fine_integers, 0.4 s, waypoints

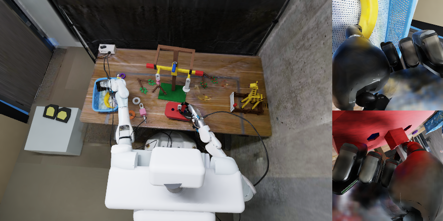R 414 -36 128, 27 82 -51, -96 27 -7, 7, tips -23 -152 234, -23 -167 235, -7 -144 142, 13 -145 137, 32 -150 128. L 543 535 68, -30 23 -93, 46 88 7, 54, tips -38 137 234, -39 202 235, -12 152 144, 5 158 133, 24 163 123. Camera -47 28 1254, 36 2 -93, 6 -100 0
41381,-3631,12788,-13562,17098,6871,727,-2282,-15242,23416,-2308,-16688,23508,-736,-14394,14180,1267,-14537,13700,3201,-15008,12833,54318,53487,6779,-6471,-27031,-2159,5367,-3826,13732,23413,-3875,20209,23489,-1223,15237,14404,537,15827,13291,2391,16260,12319

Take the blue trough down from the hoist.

38926,-2274,10944,-13536,17146,6988,0,-2301,-15200,23435,-2313,-16701,23514,-736,-14394,14180,1267,-14537,13700,3201,-15008,12833,54329,53492,6764,-6493,-27017,-2155,5612,-3812,13767,23412,-3854,20145,23484,-1223,15238,14403,538,15826,13292,2390,16262,12317
